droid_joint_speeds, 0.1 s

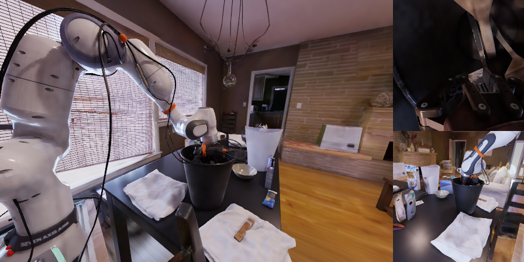R joints -18 17 3 -124 -3 153 -41, 601 -159 155, 20 -6 -98, -47 87 -15, 35. Camera 89 -526 510, 69 69 -22, 70 -71 1

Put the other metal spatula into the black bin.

[0.01, -0.38, 0.00, 0.19, 0.06, -0.57, -0.03, 0.61]
